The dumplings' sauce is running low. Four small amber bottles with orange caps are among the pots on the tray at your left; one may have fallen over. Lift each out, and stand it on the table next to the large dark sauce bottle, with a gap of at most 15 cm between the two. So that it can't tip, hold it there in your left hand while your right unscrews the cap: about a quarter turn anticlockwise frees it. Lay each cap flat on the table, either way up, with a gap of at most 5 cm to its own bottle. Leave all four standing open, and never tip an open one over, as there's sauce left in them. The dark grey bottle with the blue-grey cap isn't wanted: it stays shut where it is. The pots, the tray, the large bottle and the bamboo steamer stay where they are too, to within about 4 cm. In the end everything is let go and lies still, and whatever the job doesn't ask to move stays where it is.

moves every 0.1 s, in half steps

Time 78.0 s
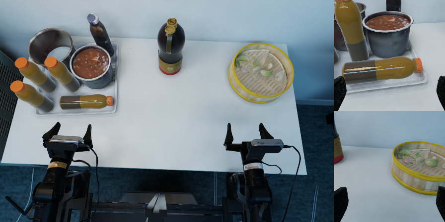C571 R572679300502524597600494499099 L429683300505534594600503493099

L481496508496490501493
L465490516492478502493
L441482530492466502500
L427472539497460503500
L444474533500470502500
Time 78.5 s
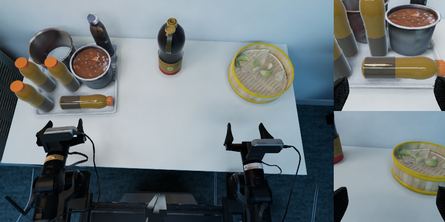C571 R572679300502524597600494499099 L420683304488541590599504512093

L440476534505474505500
L434478536506472507500
L438480533508476508500
L436478535510478510500
L430480537512480509500
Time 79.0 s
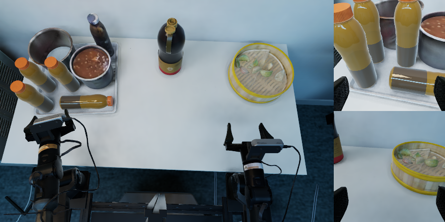C571 R572679300502524597600494499099 L405681310467538586594510532093

L428482535512486509500
L432482534514492507500
L446486531513504501500
L460488530512512497500
L479488523511512495500
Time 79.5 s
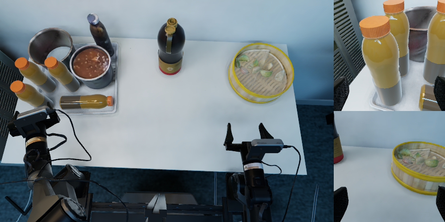C571 R572679300502524597600494499099 L393680315461532586592511537093

L482488519511512495493
L479490515511510493493
L476490512511510493500
L482490512509510494500
L486492509509510494500
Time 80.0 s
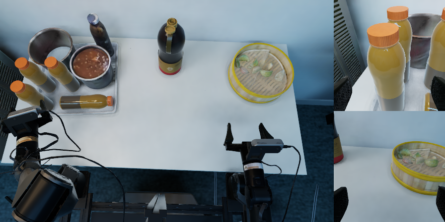C571 R572679300502524597600494499099 L388679317467529590594507532087

L487492505510510491500
L486492503512512491500
L487490505512512491500
L489490505510512491500
L493494504507508494500
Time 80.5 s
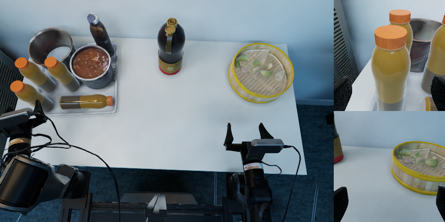C571 R572679300502524597600494499099 L385679317475527593597500526087

L499494502505506495500
L501496504503502497500
L499496502
L499496502
L499496502
